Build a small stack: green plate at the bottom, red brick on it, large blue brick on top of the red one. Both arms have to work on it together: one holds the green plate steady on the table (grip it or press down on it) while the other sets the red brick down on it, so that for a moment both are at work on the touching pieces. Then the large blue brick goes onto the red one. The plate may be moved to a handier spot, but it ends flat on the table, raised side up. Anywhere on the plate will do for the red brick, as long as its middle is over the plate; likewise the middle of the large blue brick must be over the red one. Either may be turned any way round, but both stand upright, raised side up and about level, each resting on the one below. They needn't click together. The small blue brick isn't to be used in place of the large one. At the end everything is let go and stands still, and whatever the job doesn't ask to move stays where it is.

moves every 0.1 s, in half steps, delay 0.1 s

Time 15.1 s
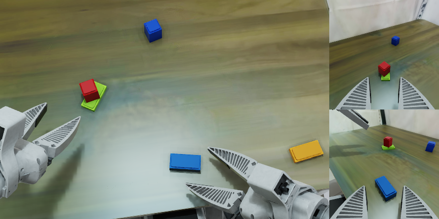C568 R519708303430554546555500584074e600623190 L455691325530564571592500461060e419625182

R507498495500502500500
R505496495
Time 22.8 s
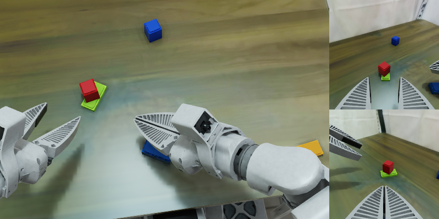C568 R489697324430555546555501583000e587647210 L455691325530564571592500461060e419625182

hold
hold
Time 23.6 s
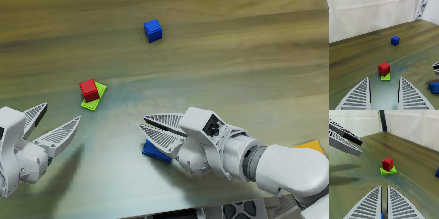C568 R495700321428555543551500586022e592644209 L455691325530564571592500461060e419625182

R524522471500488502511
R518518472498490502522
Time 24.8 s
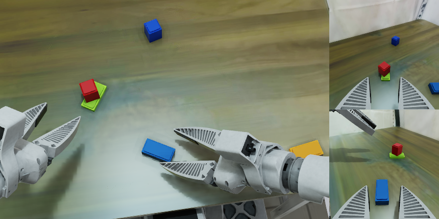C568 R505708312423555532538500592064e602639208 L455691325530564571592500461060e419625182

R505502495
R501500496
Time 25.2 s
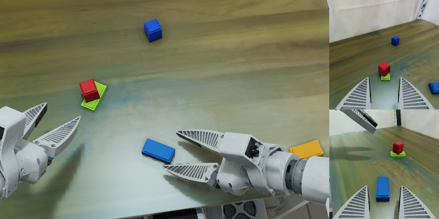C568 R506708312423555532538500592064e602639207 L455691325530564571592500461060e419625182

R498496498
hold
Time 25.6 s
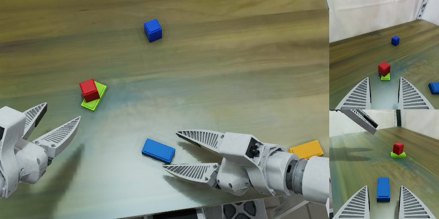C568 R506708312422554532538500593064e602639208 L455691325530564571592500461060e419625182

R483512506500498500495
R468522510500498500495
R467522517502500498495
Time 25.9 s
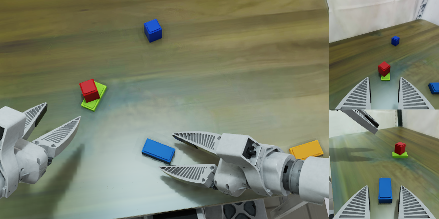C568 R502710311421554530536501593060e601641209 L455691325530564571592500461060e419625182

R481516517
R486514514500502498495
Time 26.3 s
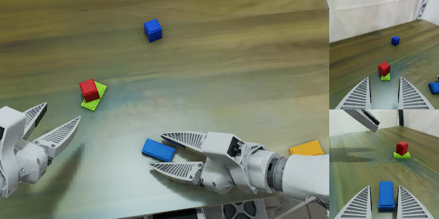C568 R498712313422554531537501593053e599643211 L455691325530564571592500461060e419625182

R490512511500500498495
R492510511500500498495
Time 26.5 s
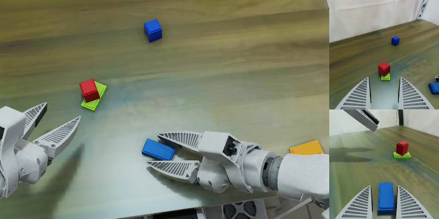C568 R497713314422554531537501593050e598644212 L455691325530564571592500461060e419625182

R493510509
R491510507
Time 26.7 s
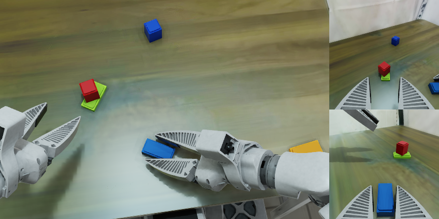C568 R496714314421554530537501593047e597645213 L455691325530564571592500461060e419625182

R493510507
R495508507
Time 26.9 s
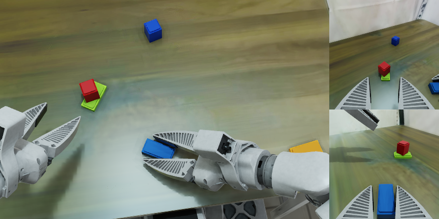C568 R495714315421554530537501593046e597646213 L455691325530564571592500461060e419625182

R499506506502502498495
R501506506502502498495
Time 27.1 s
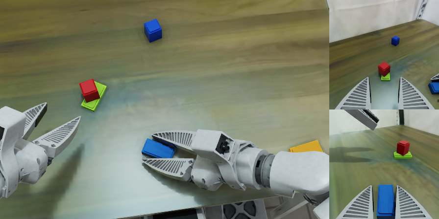C568 R495715315422554531537501593043e596646214 L455691325530564571592500461060e419625182

R500504502500500498495
R498502502500500498495
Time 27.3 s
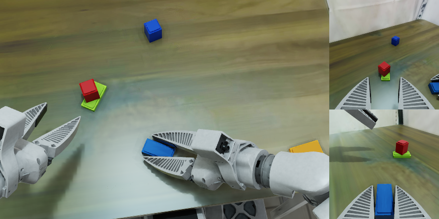C568 R495715315422554531538501593040e596646214 L455691325530564571592500461060e419625182

R498502502500500498495
R500500502502500498495
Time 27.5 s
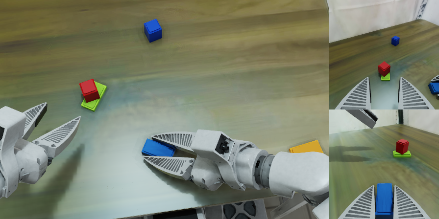C568 R495716315422554531537501593036e596646214 L455691325530564571592500461060e419625182

R500500502502500500495
R500498502500500500495
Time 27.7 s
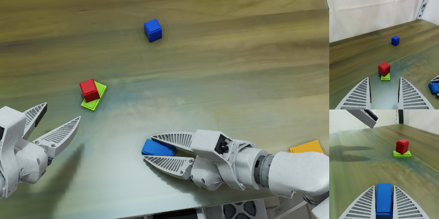C568 R495715315422554531537500593034e596646214 L455691325530564571592500461060e419625182

R500500500500500500495
R500500500500500500507
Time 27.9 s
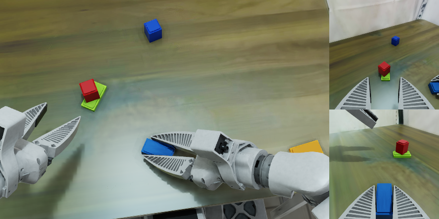C568 R495715315422555531537500593034e596646214 L455691325530564571592500461060e419625182

hold
hold
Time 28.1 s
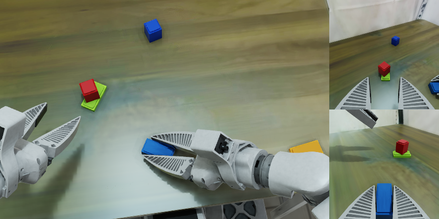C568 R495715315422554531537500593034e596646214 L455691325530564571592500461060e419625182

hold
R493474505
R488450510
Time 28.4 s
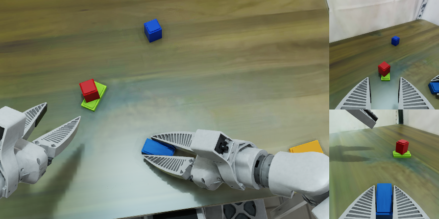C568 R494714315422554531537500593034e596646214 L455691325530564571592500461060e419625182

R476428523
R467418536
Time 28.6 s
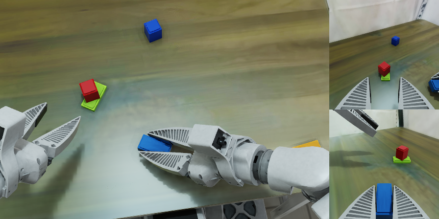C568 R493709317422554531537501593034e596647215 L455691325530564571592500461060e419625182

R453436544
R450462551
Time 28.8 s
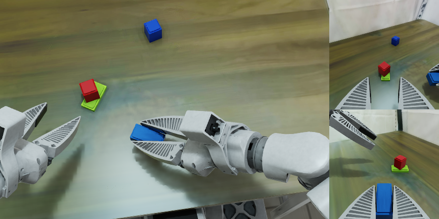C568 R489701320422555531537501593034e594649218 L455691325530564571592500461060e419625182

R454474552
R454482554
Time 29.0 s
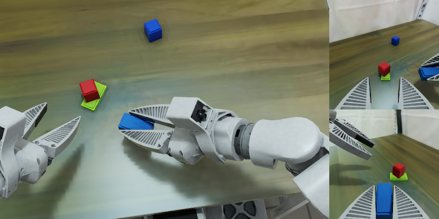C568 R483698324422554531537501593034e590653224 L455691325530564571592500461060e419625182

R450490555
R450492555
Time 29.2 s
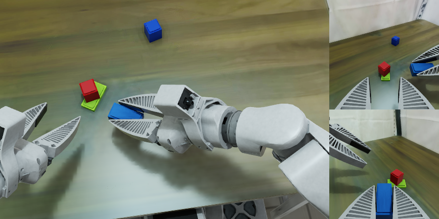C568 R477697330422554531537501593034e585656232 L455691325530564571592500461060e419625182

R451490558
R449490557
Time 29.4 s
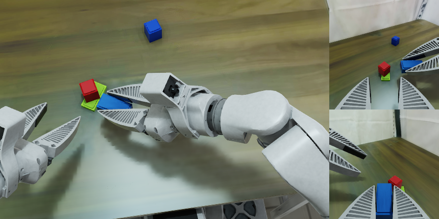C568 R471696335422554530537501593034e581658238 L455691325530564571592500461060e419625182

R451490556
R457500548
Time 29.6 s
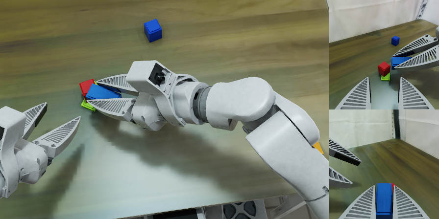C568 R466695339422554531537501593034e576659243 L455691325530564571592500461060e419625182

R466510541
R473512532
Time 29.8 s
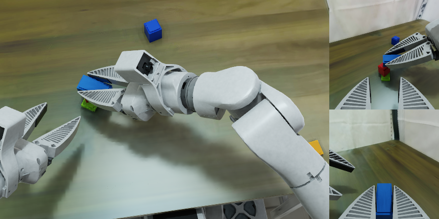C568 R462696343422555531537501593034e573660247 L455691325530564571592500461060e419625182

R476506527
R483502518
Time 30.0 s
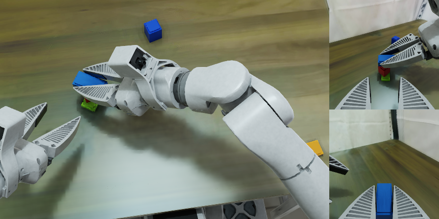C568 R461697345422555531537501593034e571660249 L455691325530564571592500461060e419625182

R492508511
R497514506
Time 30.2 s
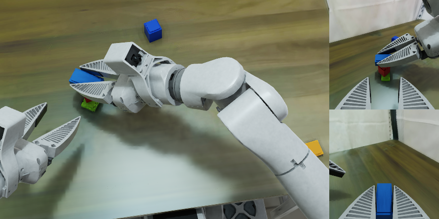C568 R459698347422554531537500593034e570660250 L455691325530564571592500461060e419625182

R497516504
R498514502
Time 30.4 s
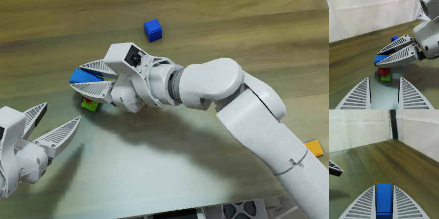C568 R459699347422554531537500593034e570660251 L455691325530564571592500461060e419625182

R498512500
R498512500
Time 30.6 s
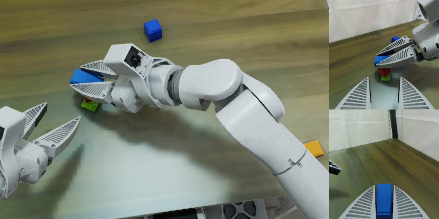C568 R459700348422554531537500593034e570660251 L455691325530564571592500461060e419625182

R498514498
R499512496
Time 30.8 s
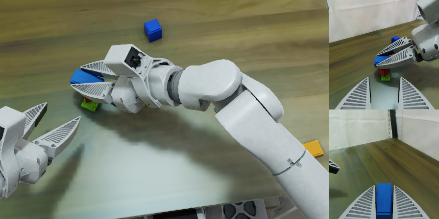C568 R459701348422554532537500593034e570660250 L455691325530564571592500461060e419625182

R499508496
R498504498
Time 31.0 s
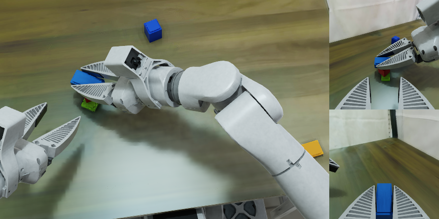C568 R459702348422554532537500593034e570660250 L455691325530564571592500461060e419625182

R498502498
R499502496
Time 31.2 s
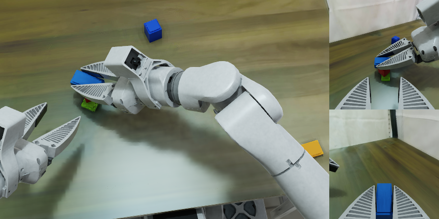C568 R459702348422554532537500593034e570660250 L455691325530564571592500461060e419625182

R499502496
R498502498
R498502498
R499502496
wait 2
R500502498500500500518
R500502498500500500518
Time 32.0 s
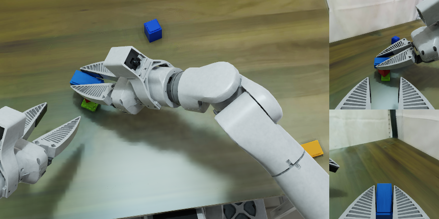C568 R459702347422554531537500593041e570660250 L455691325530564571592500461061e419625182

R500500500500500500510
hold
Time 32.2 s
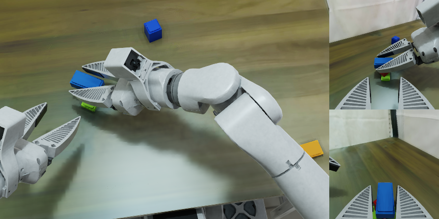C568 R459703347422554531537500593050e570660250 L455691325530564571592500461061e419625182

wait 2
R515488496
R528480490
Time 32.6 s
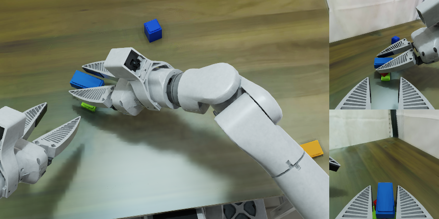C568 R459701347422554531537500593050e571660249 L455691325530564571592500461061e419625182

R551468483
R564460475
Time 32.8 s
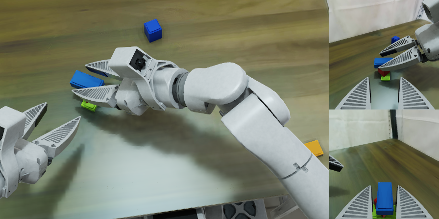C568 R462699346422554532537500593050e572660248 L455691325530564571592500461061e419625182

R565462473
R557468472
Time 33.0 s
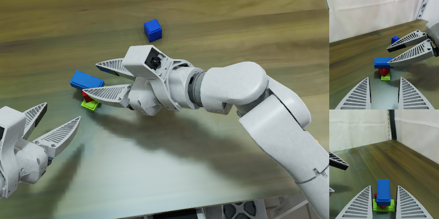C568 R468694344422554532538500593050e577660246 L455691325530564571592500461061e419625182

R533484483
R511498492
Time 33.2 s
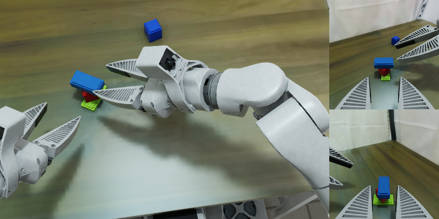C568 R473692342422554532537500593050e580659244 L455691325530564571592500461061e419625182

R504502499
R504500501
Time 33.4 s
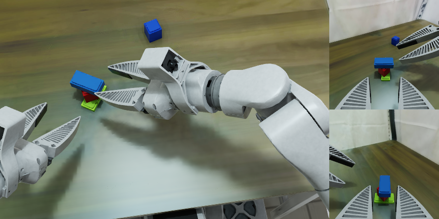C568 R474692341422554531537500593050e580659244 L455691325530564571592500461061e419625182

hold
hold
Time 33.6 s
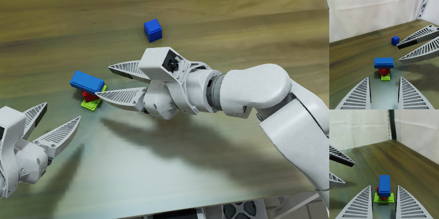C568 R474692341422554531537500593050e581659244 L455691325530564571592500461061e419625182

hold
hold
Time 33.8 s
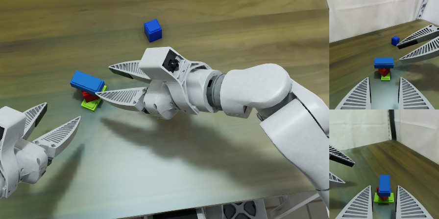C568 R474692341422554531537500593050e581659244 L455691325530564571592500461061e419625182

hold
hold
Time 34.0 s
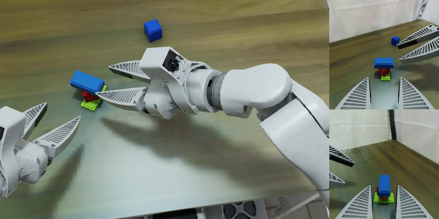C568 R474692341422554531537500593050e581659244 L455691325530564571592500461061e419625182

hold
hold
